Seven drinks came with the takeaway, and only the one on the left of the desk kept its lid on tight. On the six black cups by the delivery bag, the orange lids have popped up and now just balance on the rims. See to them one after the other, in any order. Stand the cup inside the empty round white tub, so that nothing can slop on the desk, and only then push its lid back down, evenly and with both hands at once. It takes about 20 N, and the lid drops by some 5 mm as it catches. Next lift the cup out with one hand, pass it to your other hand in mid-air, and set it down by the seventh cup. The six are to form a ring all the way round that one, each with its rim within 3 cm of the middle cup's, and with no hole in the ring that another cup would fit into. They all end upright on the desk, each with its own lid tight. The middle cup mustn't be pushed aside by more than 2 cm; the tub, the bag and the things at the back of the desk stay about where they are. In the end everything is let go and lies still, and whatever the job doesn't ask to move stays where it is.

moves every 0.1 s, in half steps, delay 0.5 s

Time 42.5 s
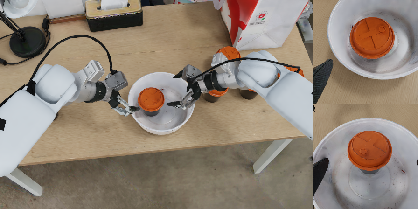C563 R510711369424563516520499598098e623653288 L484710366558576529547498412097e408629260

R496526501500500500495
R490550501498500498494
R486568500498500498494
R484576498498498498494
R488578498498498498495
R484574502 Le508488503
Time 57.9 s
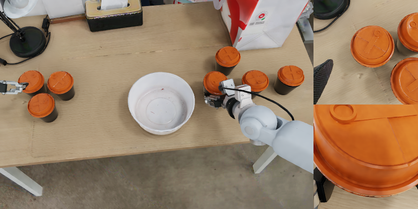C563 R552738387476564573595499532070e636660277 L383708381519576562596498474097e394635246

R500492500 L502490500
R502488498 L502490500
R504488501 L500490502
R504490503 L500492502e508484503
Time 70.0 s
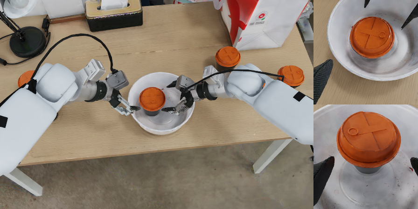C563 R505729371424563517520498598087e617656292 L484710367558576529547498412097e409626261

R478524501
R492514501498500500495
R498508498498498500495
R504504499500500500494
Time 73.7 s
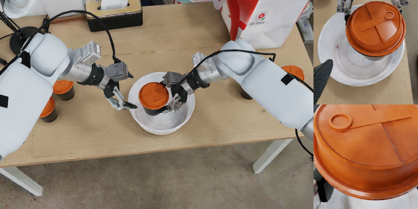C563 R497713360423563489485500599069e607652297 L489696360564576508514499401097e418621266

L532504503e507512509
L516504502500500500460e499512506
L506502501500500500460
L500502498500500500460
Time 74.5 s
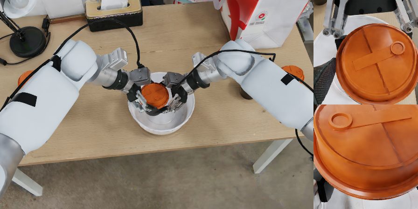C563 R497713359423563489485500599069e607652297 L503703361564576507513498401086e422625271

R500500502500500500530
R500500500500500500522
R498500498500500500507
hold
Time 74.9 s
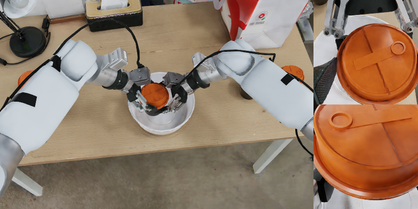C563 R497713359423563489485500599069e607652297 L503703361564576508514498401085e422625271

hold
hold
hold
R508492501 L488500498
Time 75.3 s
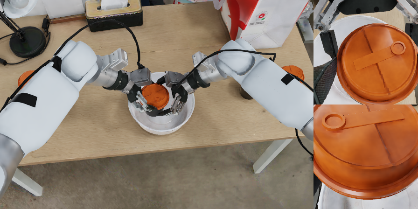C563 R497713360423563489485499599097e607652297 L503703361565576507513498401085e422625271

R518484503 L478500497
R535470507 L456500496500496500490
R549462509 L442498498500492500490
R557462512502506500500 L435496503500480500490
R557468512502510500500 L438496507500472500490
R559480511500516500500 L444494508500468498490e448508456
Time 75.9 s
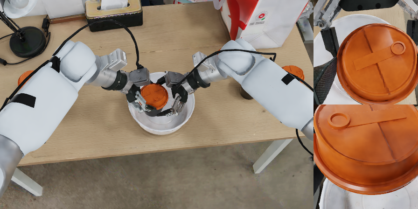C563 R498712360423563489485500599098e608652297 L501703361564576508514498401085e420625269

R559488511500520500500 L446494510500466498490e448510454
R561500509500526500500 L452492509500466498490
R561506509500530500500e570520452 L452494509500464498490
R562510503500530500500e566524447 L454492509502464498490
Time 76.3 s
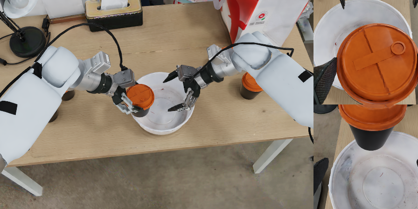C563 R507705361423563491487499599098e613649294 L490704361563576514524498403085e414625265

R560514503500530502500 L454496509502464498490
R561518501500530500500 L456500508502466498490
R560518503500532500500 L458504508500466500490e488486474
R558516502498530500500 L458508508500464500490e495480479
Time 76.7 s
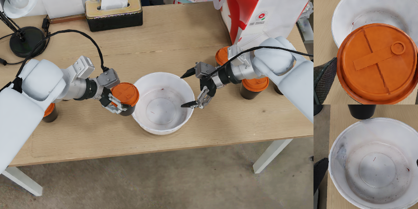C563 R519704364423564504505499600098e625649286 L477704364557577529548498413085e405626256

R560516503498530500500 L456512508500464500490
R560514505500532500500 L459518506500466500490
R560518503500532500500 L461522506500466500490
R561518501498530500500 L465528505500466498490e504490499
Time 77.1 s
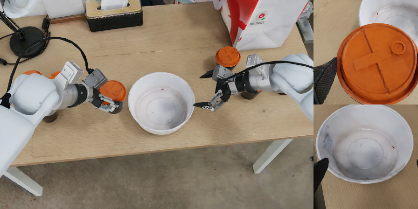C563 R532706366426563523528498596098e637652276 L466705367547576545570498429085e399627249

R560518503498530500500 L465532505500464498490e509484505
R560516505500532500500 L461534504498464502490
R560518503500532500500e522494459 L469532506498466502490
R558518502498530500500e517492464 L469536506498466500490
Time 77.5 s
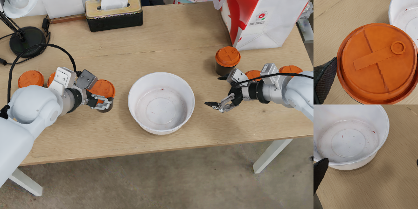C563 R544708368433563539550499587098e645654266 L456708370533576556587499451085e397626246

R560514505500530500500 L471538506500466500490
R560514505500532500500 L467536503500466500490
R560520503498532500500 L468534499498466500490
R558518502500530500500 L464528499498466500490
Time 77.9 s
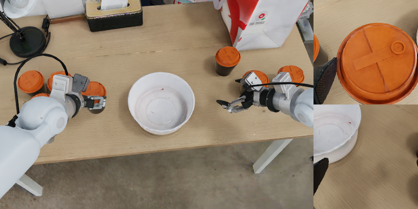C563 R556711370444563554569499572098e650656257 L446714372516576563597498477085e398625246

R560516505500530500500 L462526496500466500490
R556518504498530500500 L464522495500468500490
R548514505498526500500 L473520494498474500490
R534510501500518500500 L482512499500482500490e501518508
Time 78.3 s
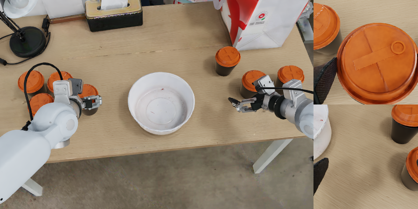C563 R569713371459563565584499554098e653655251 L437721373499576565600498504085e399627250

R530508502500516500500 L488514500500490500490e497520506
R526510502500514500500 L492518499500494498490
R522508501500512500500 L492516499500494498490
R518510499498510500500 L494512499500494500490
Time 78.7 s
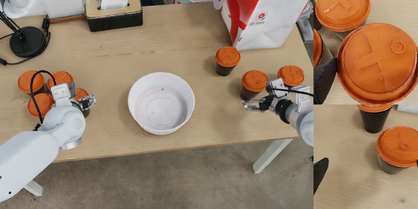C563 R581716373474564573594499534098e654656247 L428726371483576563596499528085e401630253

R516508500498508500500 L496510499
R508506499 L500506500
R508506501500504500500 L500508500500498500490
R510506501500506500500 L500512502
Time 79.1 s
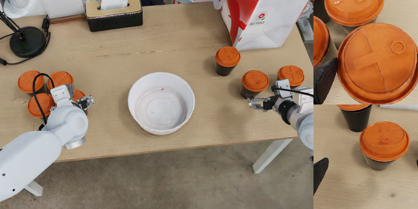C563 R587717374483563576598499522098e655656247 L425729371478576561593498536085e401633255

R512506500500506500500 L502516500
R506506499 L502512500
R502506498 L502506500
R502506498
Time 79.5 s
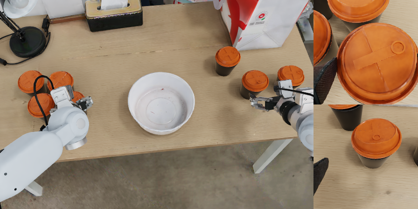C563 R589717374486564576598499518098e655656246 L424731371477576561593498538085e401633255

R502506498
R502504498
hold
hold
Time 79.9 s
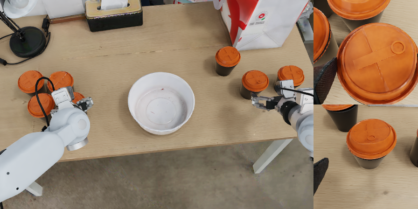C563 R591718374488563577599500515098e655656246 L424732371476576561592498538085e402634256

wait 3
R499512506500500500495 L500502498500500500514
R498524512500500500495 L500502498500500500513
R495544520498500500494 L500502498498500500510
R494558525498500498494 L499494504
R494566529498500498494 L499490504
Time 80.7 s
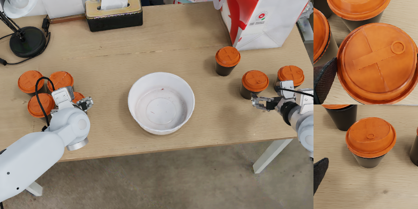C563 R591718374489563577599500515098e655656247 L424732371476576561592498538085e402634256

R494566529498500500495 L502488500
R495560534 L503484494
R495556538 L503482490
R492546539 L504478488
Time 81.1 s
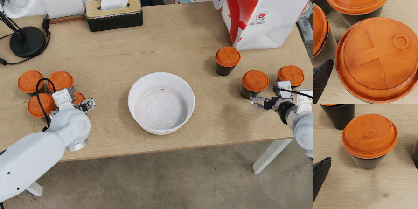C563 R591725378490563577599499514091e653658251 L424734370476576560592499538097e402634256

R493538537 L506476487
R494526529 L506476487e486502484
R495520521 L506476489e486504484
R494510511500498500495e493514507 L506476489
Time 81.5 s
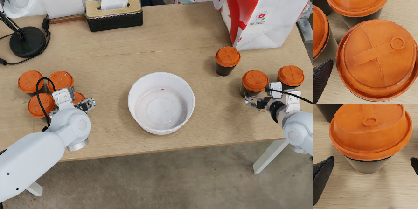C563 R590737385490563577599499514086e649660258 L425732369476576560592499538097e401634255

R495504503500498500495e498512500 L504474484
R498500500500500502494 L506462485
R498498500500500500494 L506456485
R498496500500500500494 L508452485
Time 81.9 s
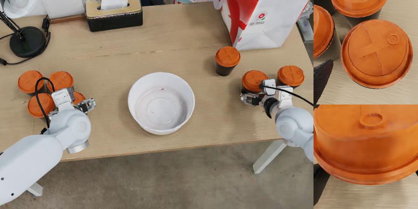C563 R589743390490564576599499514086e646662263 L426728367476576560592499538097e400633253

R498496498500500500494 L506448485e485498478
R500490500502500500494 L506448485e485504478
R500486500502500500494 L508450487
R500470502500500500494 L506458487
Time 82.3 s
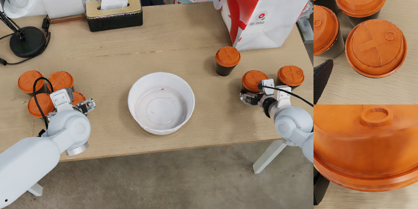C563 R589744391490564576599499515080e646664264 L427723364476576560592499538097e398632250

R500454502500500500494 L505460491
R499450506502500500494 L503472492
R499462504502500500494 L503482496e493510493
R499472504502500500494 L501488496e493516495
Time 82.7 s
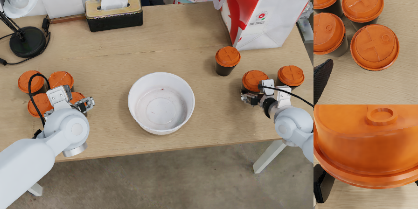C563 R589743390489564576599499515072e646663263 L428712360476576560592499538097e396630246

R499476504502500500495 L501496496
R500478502502500500495 L501496496
R500484502502502500507 L498496498
R500484502 L500496498
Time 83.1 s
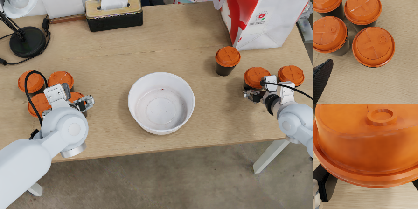C563 R589737390489564576599499515068e647662263 L429707358476576560592499538097e395629244

R498482502 L500494498
R500482502 L500492498
R502488502 L500494498e494510497
R500494502 Le494512497
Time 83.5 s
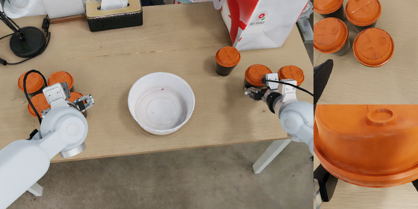C563 R589734390490564576599498515068e647661262 L430705358476576560592498538097e394631243

R500494502
R500494502
R498496502
hold
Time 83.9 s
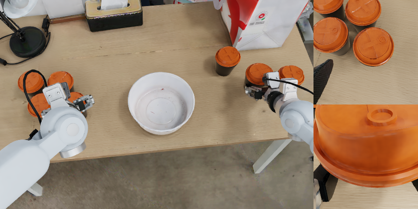C563 R589732390490564576599499514068e647661262 L430704358476576561592499538097e394631243

hold
hold
hold
hold
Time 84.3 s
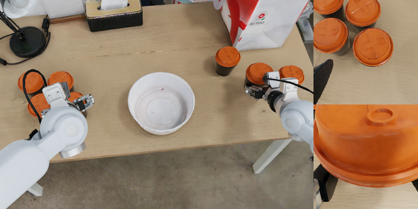C563 R589731391490563577599499514068e647661262 L430704358476576560592498538097e394632243

R490494499500496502490 L502500500500502500460
R480490497500492502490 L506500501500506500460
R463480493500486500490 L514502502502514498460
R451472491500482498490 L520502503502520498460
R441466489500480500490 L522504501500524500460
R437464489500478500490 L524504501500526500460
R435464488502478500490 L524502501500526500472
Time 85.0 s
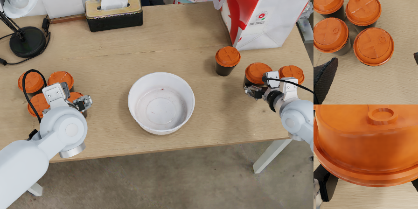C563 R587730390487564576599499517067e647660262 L430705357477576561593499537068e393632242

R437466491502478500490 L522502501500526500487
R435470488500478500490 L522502501500526500500
R437468489500478500490 L522502501500526500500
R435470488500478500490 L522502503500526500500
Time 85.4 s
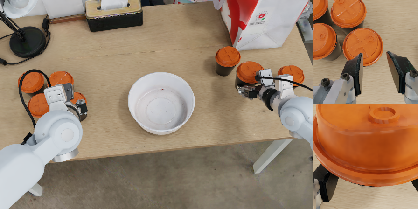C563 R576725388477564573595499531067e647659262 L436705359489576564598498519013e391633239

R435474490500478500490 L522502503500524500500
R433480490500478500490 L522504501500524500500
R433484490500478500490e482476524 L522504501500526500500
R433490488500478500490e480474525 L520504503500526500500e506476499
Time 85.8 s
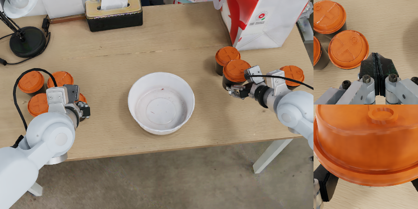C563 R565719385467564569590499544067e646658264 L441706359500576565600498502000e390635237

R435494488502480500490 L520504503500526500500e510466501
R433498488500480500490 L518498505500526502500
R432504484498478500490 L521498505500526500500
R433502486500478500490 L522500503500526500500
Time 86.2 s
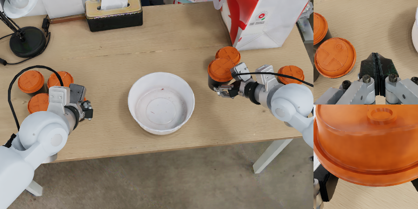C563 R549714382454564562580500560067e642655269 L448706360514576564598499479000e389634236

R435504488500480500490e469478532 L522506501500526502500e518468515
R433508488500478498490e465474535 L522506503500526502500e523458520
R433508488500478498490 L518502503500526502500
R437518489500478498490 L520498505500526502500
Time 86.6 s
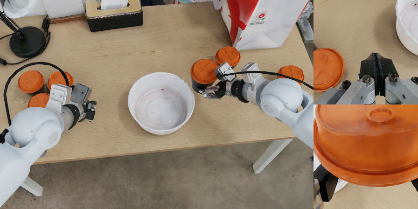C563 R535713380445564554570500571067e638652275 L454706360528576559592498460000e391631236

R439528487500476498490 L522502503500526502500e525472526
R443542488498476500490 L524504503500526500500e528470528
R445550488498478500490 L518504503500526502500
R453560489498480498490 L519502507500524502500
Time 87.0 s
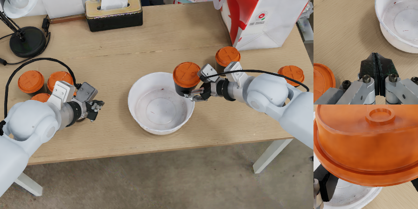C563 R523713377438563546559499580067e632650281 L459707360538576553583498445000e393627239

R457562490498478498490e451514531 L523506505500522502500
R461566490498478498490 L524510503500522502500
R465568493498480498490 L524510503498520502500
R467566491496482497490 L521510507498516502500
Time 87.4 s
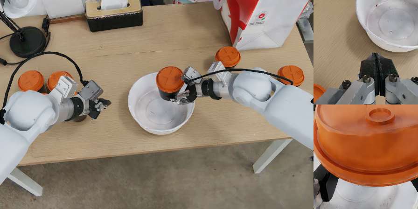C563 R508718375430563534543499590067e623650288 L466707360549575544569498427000e398623244

R469564491498484498490 L523510507500514500500
R482556497498490500490 L525510508500512500500
R496552497 L525508508500510500500
R506540501 L525506510500508500500
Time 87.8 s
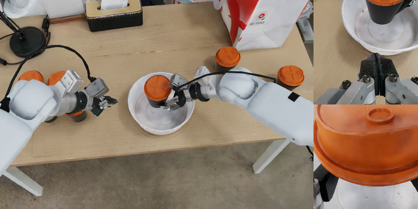C563 R500727373426563524529498596067e615653293 L471708361554576536558498418000e401622249

R503530496 L521508509
R503518496500500498522e502516498 L517508509
R503512496500500498522e504512499 L515506506
R502502498498500502516 L513504506
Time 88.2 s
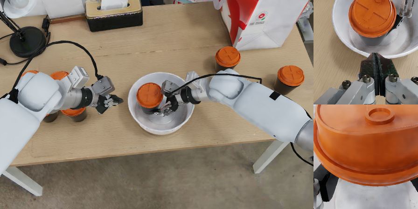C563 R495738372424563516520499598067e607658297 L475710362558576531550498413000e405623255

R506502499498500500505 L511504506
R510500499 L511504506
R512498498 L511504506
R527484494 L511502506
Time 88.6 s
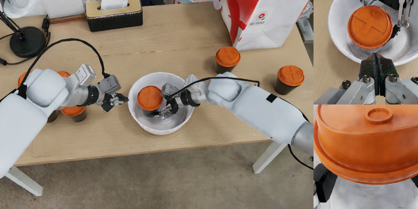C563 R495742372425564516519499598077e606660297 L479711364558576529547498412000e408624258

R542472492 L509504505
R552460491 L509504505
R556458490 L511504506
R550448491 L511502506
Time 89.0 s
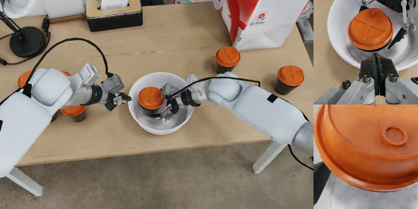C563 R496741371424564515520499598087e607660297 L481712365558576529547498412000e409624259

R539446494 L509504505
R523458497e527492484 L506502503
R508464499502500500460e518498488 L506502503
R500466498500500502460 L506502503
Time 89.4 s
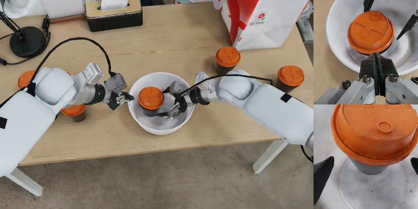C563 R503735370424564515519500598087e614657294 L483712366558576529547498412000e410624261

R501470496500500500460 L506502503
R502472500500502500460 L504502503
R500478500500500500460 L504500503
R502484502500500500467
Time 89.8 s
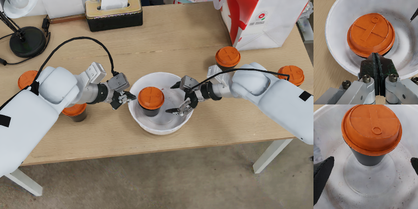C563 R509725369425564516520499598082e620652290 L485713367558576529547498412000e411625262

R502486502500500500484 L504500503
R500486500
R500486500 L504502503
R500486500
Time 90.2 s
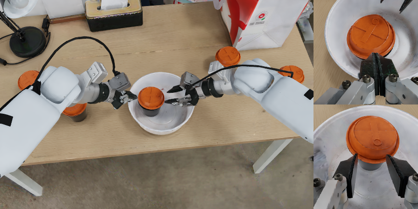C563 R509719368424564516520499598025e621651290 L486713367558576529547498412000e412625263

R502492500
hold
hold
hold
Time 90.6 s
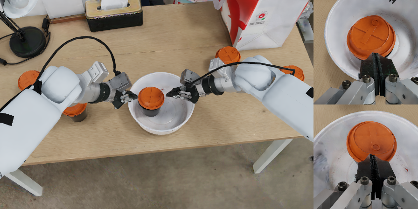C563 R509716369424564516520499598000e621650290 L486713368558576529547498412000e412625263

hold
hold
R491506507 L509506509
R480512513 L518514517
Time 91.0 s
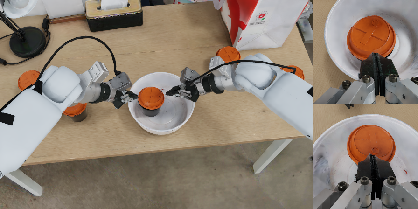C563 R509714369424563516520499598000e621649290 L486714368558576529547498412000e412625263

R463520517 L527524524
R456526522 L530530529
R470532514 L519534519
R485538506 L507538505
R496534501 L500532500
R498528498 L500524498
R500524498 L498518498
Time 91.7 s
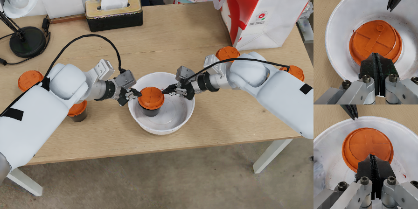C563 R504716372424564516520499598000e617650292 L490717372558576530547498412000e415627267

R501522496 L499516496
R501522494 L497518492
R503524492 L497522490
R503526492 L498522488
